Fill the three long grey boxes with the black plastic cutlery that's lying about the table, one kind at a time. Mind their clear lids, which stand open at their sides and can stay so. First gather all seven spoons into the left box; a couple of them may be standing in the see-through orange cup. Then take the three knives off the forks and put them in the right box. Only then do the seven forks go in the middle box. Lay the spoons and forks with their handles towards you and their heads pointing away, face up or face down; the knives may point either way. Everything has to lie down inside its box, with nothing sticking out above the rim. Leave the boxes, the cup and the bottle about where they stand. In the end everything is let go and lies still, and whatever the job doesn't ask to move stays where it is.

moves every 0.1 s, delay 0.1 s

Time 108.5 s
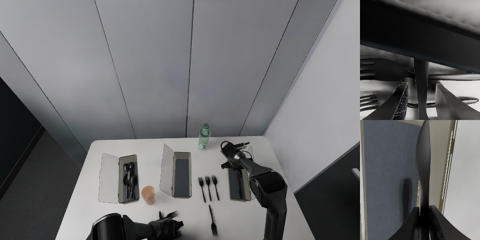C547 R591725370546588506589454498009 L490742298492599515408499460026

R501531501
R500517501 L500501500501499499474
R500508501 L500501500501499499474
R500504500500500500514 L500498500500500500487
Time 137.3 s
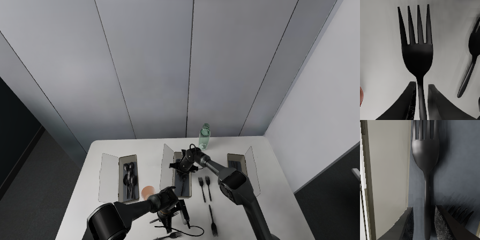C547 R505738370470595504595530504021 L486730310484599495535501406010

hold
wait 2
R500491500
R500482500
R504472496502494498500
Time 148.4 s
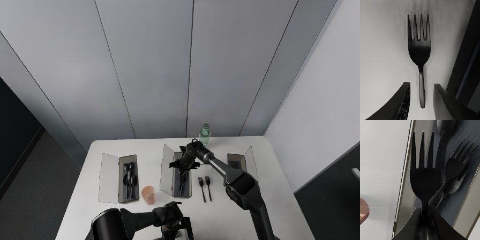C547 R506720363472596497595528515005 L492734294486598488524492403021

R500503504498505501496
R501503504
R502503504
R501503504
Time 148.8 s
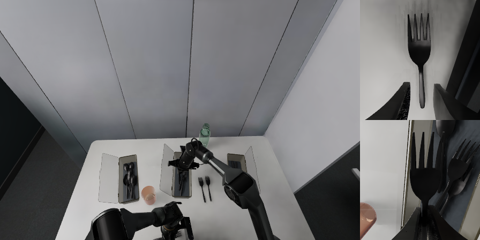C547 R505720364471596496595529510005 L491734294486598488524492403021

R501503503
R500502502
hold
hold
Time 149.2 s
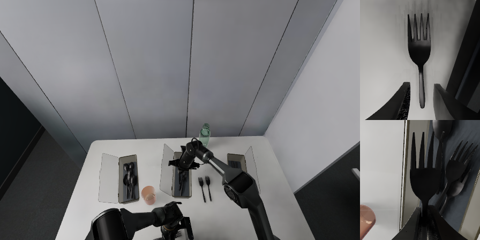C547 R506721364471596496595529508005 L491734294486598488524492403021

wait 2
L493503499497501500506
L487506497495502499506
L484513496494502499500
L485518495494503498500
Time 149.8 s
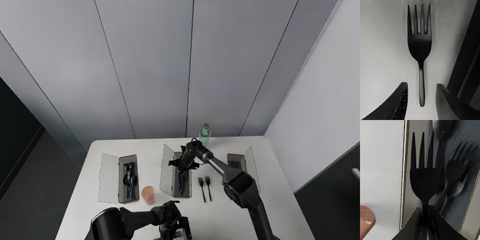C547 R506721364471596496595529508005 L489735293486598485525489404026

L491518496496502499500
L495516497498502499500
L498511498
L499508499
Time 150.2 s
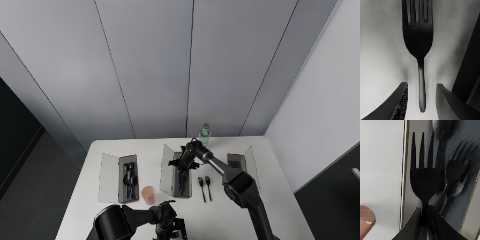C547 R506721364471596496595529508005 L486740292487597482524485404027

L500505499
L500503499
L499502499
L499502499
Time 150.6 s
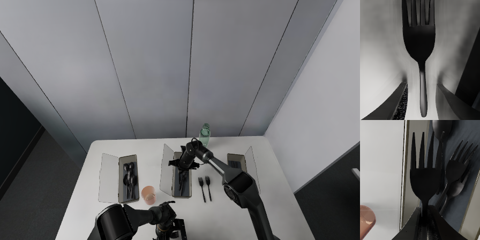C547 R506721364471596496595529508005 L486742292488598482523485404027

R500508501500499499496 L499502499499501501473
R500517502 L499501499499501501473
R499530503499499499496 L500501499499501500487
R499539505 L500500500500500500495
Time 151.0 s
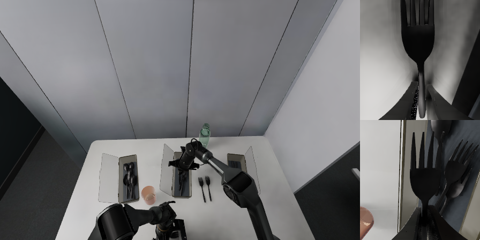C547 R506724364472596495596529508005 L486742292487597482523485404006

R499537504 L501494501500500500495
R500531503 L502487502500500500495
R500518502 L504475508
R500508502 L508463514
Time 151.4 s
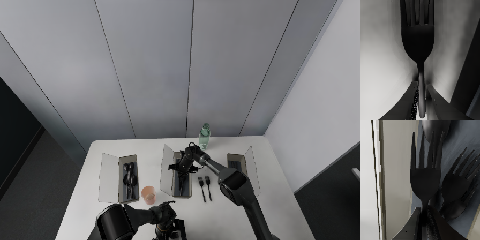C547 R505735365472596494596528508005 L486741291487597481522484404006

R501503501501499500518 L508462517
R501502501501499499518 L506466517
R501502501501500499513 L502478512
R501502501 L500487507
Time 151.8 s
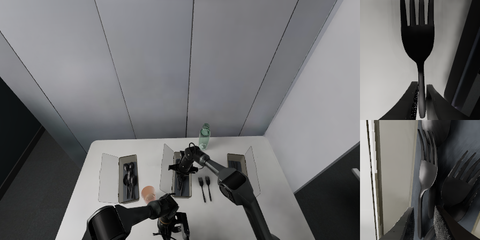C547 R505736365472596494596528508020 L488731296488597480523483404006

R501502501 L500492504
R501502500 L500494503
L500494503
L500494503
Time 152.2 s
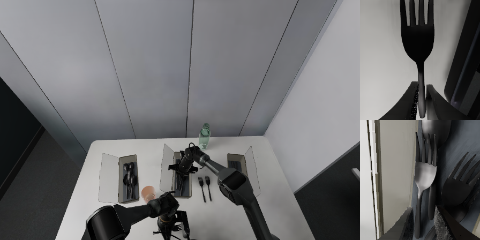C547 R505736365472596495596528508021 L488730296487597480523483404006

L500495503
L501497502
hold
hold
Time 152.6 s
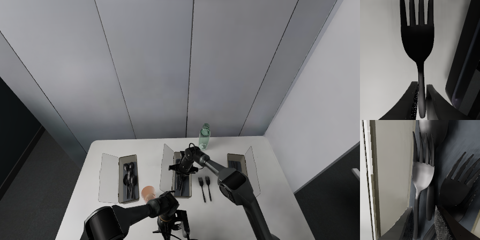C547 R506736365473596495596528508021 L488729297487597481522484404006

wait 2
R500491499
R500482499
R504471496
R508461494501500499500
R523464487503502495500 L505492509504496500495
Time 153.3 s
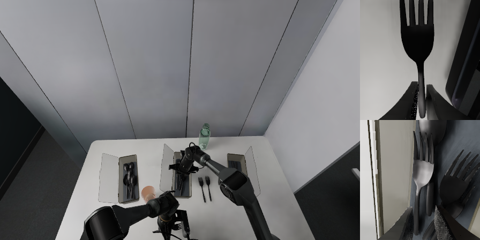C547 R506733365473596495596528507021 L488729297487597481522484404006

R537473479505504491500 L510484518507491500495
R557487468507505486505 L518472539512475499495
R569496463509506485505 L522465555514461498495
R572503460512504486500 L522468572513446496495
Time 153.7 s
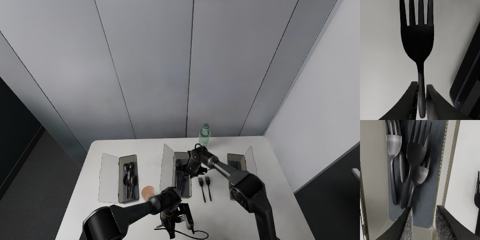C547 R520725357484599501599516504024 L493723305491599488537492407006

R572508460513503488500 L520475581511438495495
R556512469512500492500 L519491586510439496495
R541514477510499495500 L521503587510444497495
R522517490507499498500 L522515584511454498495
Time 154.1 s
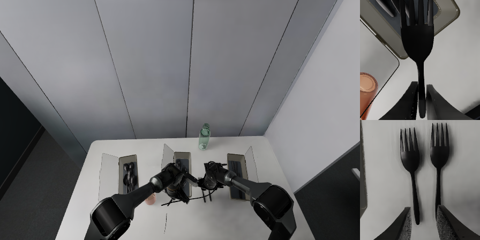C547 R543728344498599512600502503026 L500714332500600500586500448006

R510520497504500500500 L521521581512461499495
R502513502 L515521565511471500495
R500507502 L509518551509478500495
R501503501 L503512529505488501495
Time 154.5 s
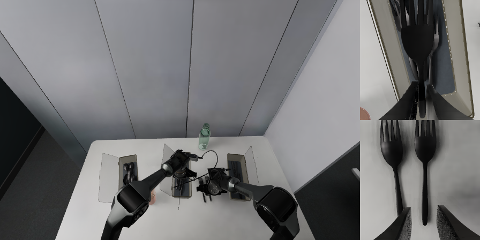C547 R547733342498598517600501504026 L506720356498599513599504488006

R502502500 L500507515503494500495
R502502500 L499504505
R502502500 L499503502
R502502500 L499504502
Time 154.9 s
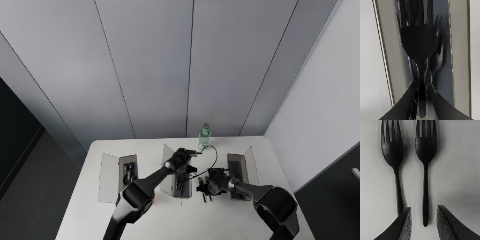C547 R547733342498598518600501504026 L506721361497599516600504495006

R502502501 L499504502
R501501501 L499503501
L499503501
L500502501
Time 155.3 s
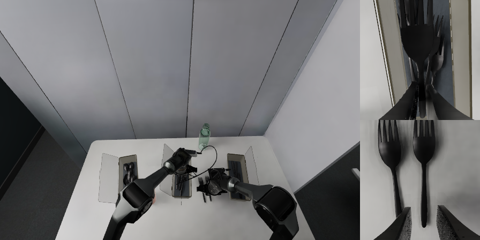C547 R547733342498599517600501504026 L506722361496599516600504496006

L500502501
hold
hold
hold
hold
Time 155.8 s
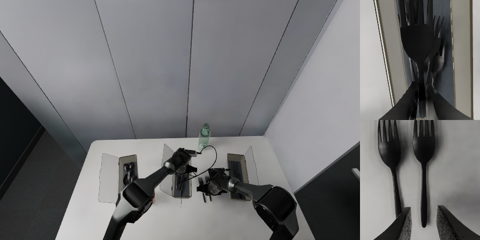C547 R547734342498599517600501504026 L506722362496599516600504496006

hold
R500510501501499499500
R500520502
R499524502
R499523500
R499515500
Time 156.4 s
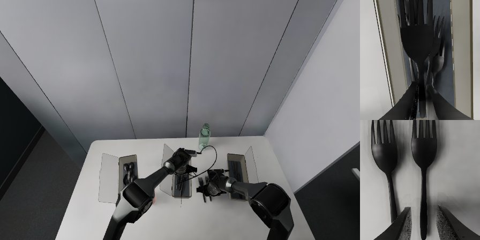C547 R547739343499598518600500505026 L506722362496599516600504496006

R499510499
R500505498
R500502498
R501501497
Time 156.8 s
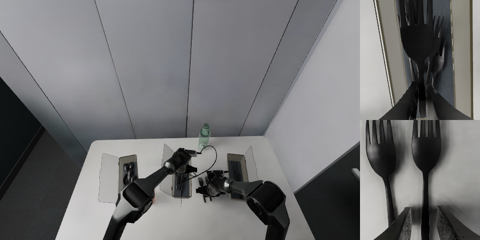C547 R547742344499598518600500505026 L506722362496599516600504496006

R501501497
R501501497499499500474 L504508503
R500501498499499500474 L508515506499500501495
R500500499500499500487 L513525511
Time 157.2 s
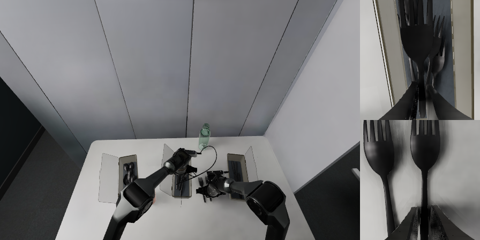C547 R548742343499598518600500505010 L506724362496599515600505496006

R500500499500500500494 L518530515
R499494500500500500494 L516525512
R499487500500500500494 L514519510
R495474501 L510508506
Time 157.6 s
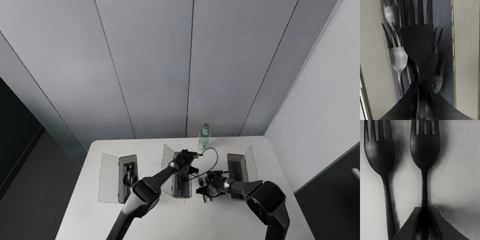C547 R547742343499598518600500506007 L509734366494599513600506496006

R491462504 L508500504
R488460507 L506496502502500499517
R486463507 L506496502502500499517
R490476504 L506496501501500499513
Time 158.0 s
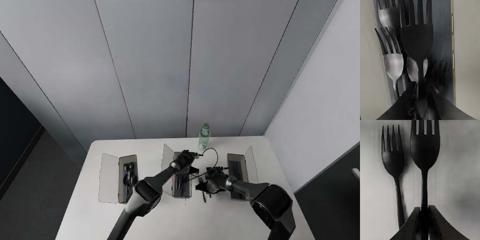C547 R546733345499598518600500504007 L510736367494599514600506497015

R493485501 L506496501
R496491500 L504497500
R497493500 L502499499
R496493501
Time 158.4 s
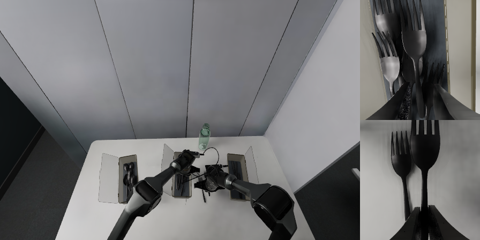C547 R544730345500598518600500504007 L511735368495599515600505496021

R496493501
R497494501
R498496500
R499498500
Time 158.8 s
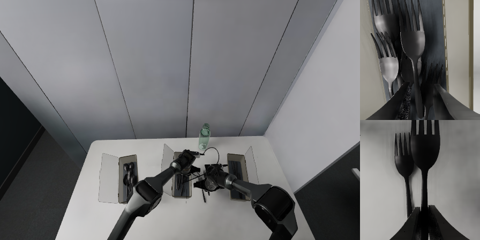C547 R544729346499598518600500505007 L511735368495599515600505496021

hold
hold
hold
L496492496
L493485494
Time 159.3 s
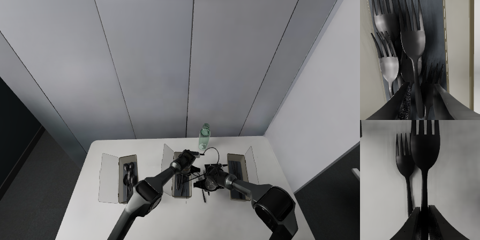C547 R543729345499598518600500505007 L511735368495599515600505496021

L487468487501502499500
L482453483502503497500
L476438475504507495500
L470429471505510492500
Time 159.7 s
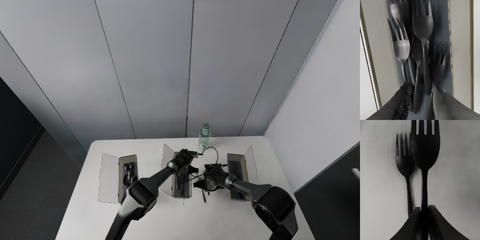C547 R543729345499598518600500505007 L507725362496599515600505495021

R490497502500500502494 L463432466506511491506
R480493503500499504494 L458437463508512491506
R461487506501498508494 L453455460508510492500
R446485506500498511494 L451469460508509493500
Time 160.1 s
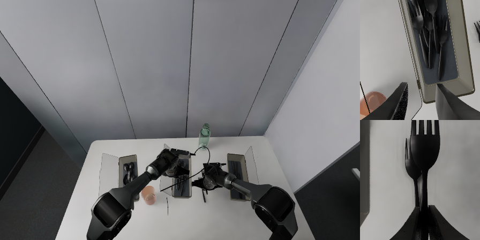C547 R539726347496598520600503506007 L495703350506598521599497484026

R435492506498498512494 L444489459507506495500
R430499504496498511494 L439503458507505497500
R441510502494498508494 L435518456506503500500
R453517499493499506494 L435527456506501501500
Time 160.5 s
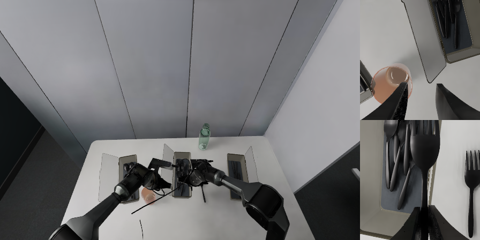C547 R518722349482597518598517508007 L476699334512596526597494477026

R471528498494500503494 L439533457505500502500
R483536498496500501494 L443535459506499502500
R492536500 L456529468506498502500
R495532502 L467523477506498502500
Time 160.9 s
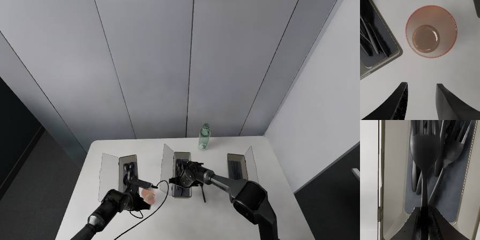C547 R508729348479597512598521507007 L456709318508595529598498478026

R498522502 L482512490505499501500
R501515500 L491504498504500501500
R501511499499500500516 L497500502503501500500
R501509499499500500516 L498500503
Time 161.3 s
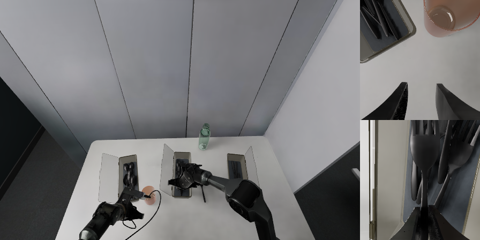C547 R507734348478597513597521508008 L451714313507595531598499480026

R502509499499500499511 L498500503
R502509500 L499500502
R502507500
R502505500
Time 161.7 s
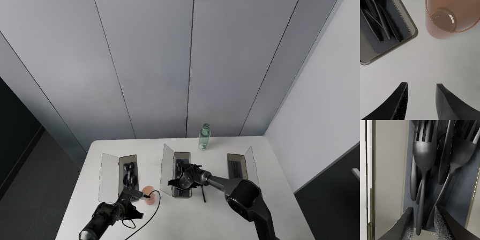C547 R507735348478597512597521508021 L450713313507594533598500479026

R501502500
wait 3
R501493500
R501486500
R503474499
R505463499501500500500
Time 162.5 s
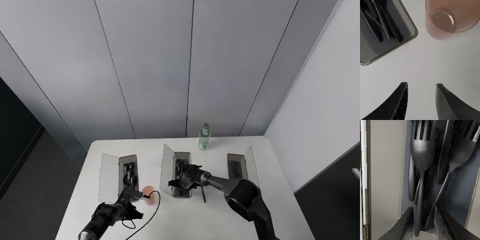C547 R507736348478597511598521508021 L450714313507594533598500479026

R513461498503500499500
R521466497504499497500
R541477493505500494506
R558487489504500490506
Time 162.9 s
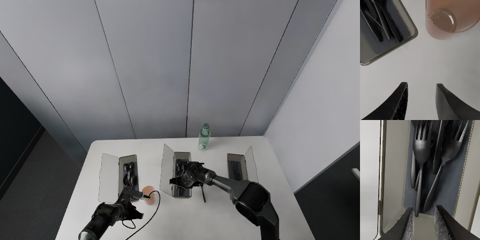C547 R511726346479597514598520509022 L450714313507594533598500479026

R567500486503500487500
R566508487503499487500
R552513490502499489500
R538515495502499492500
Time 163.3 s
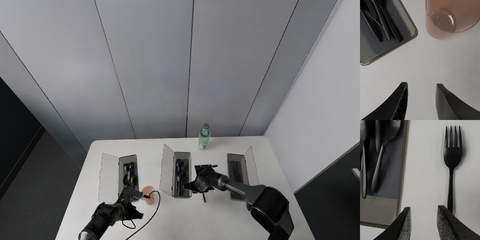C547 R531727341493599515599506511026 L450714313507594533598500479026

R521517501502499496500
R510519504
R504512505
R503508503
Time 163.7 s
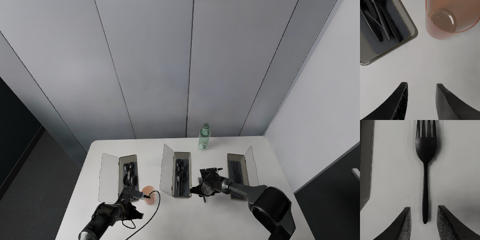C547 R538732340497599517599501512026 L450714313507594533598500479026

R503502502
R503501502
R503500502
R503500502
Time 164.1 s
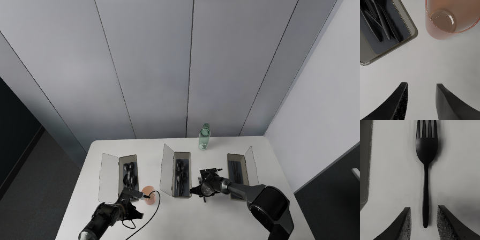C547 R538733341497598517599501512026 L450714313507594533598500479026

R502500501
hold
hold
hold
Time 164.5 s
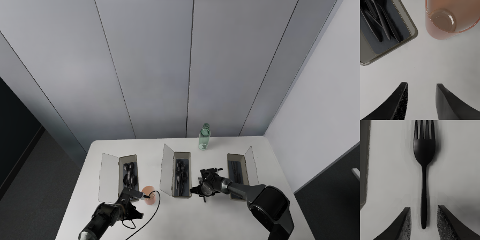C547 R539733341497598517599501512026 L450714313507594533598500479027

R501511499
R500521499
R500525500
R499522501
R498514502
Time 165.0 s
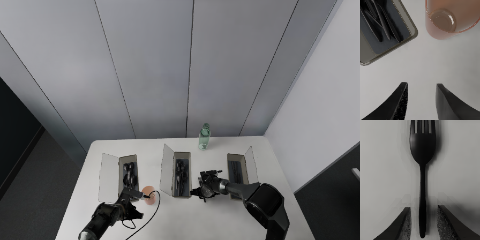C547 R539739340498599517599500512026 L450714313507594533598500479027

R498508502
R499504501
hold
hold
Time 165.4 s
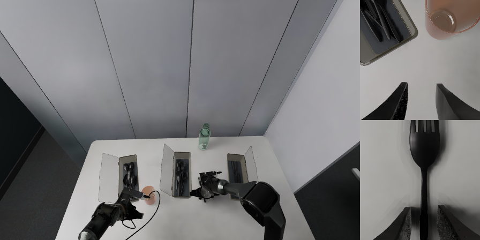C547 R539742341498598517599500512026 L450714313507594533598500479027

hold
R499500500501499500473
R500500500501499500473
R500501500500499500487
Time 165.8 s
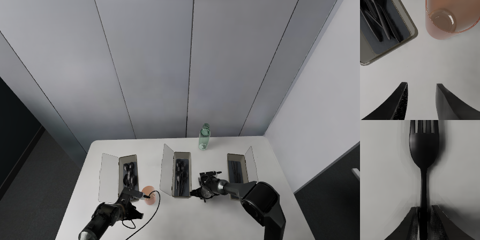C547 R539742341498598518599500512010 L450714313507594533598500479027

R499500499500500500494
R499494499500500500494
R498487499500500500494
R494474499
R489462499
R486459500
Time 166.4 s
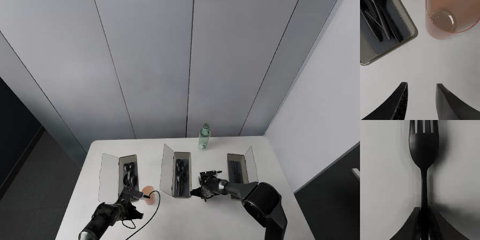C547 R539739341498598518599500512007 L450714313507594533598500479027

R483462500
R488474500
R492483499
R495489499
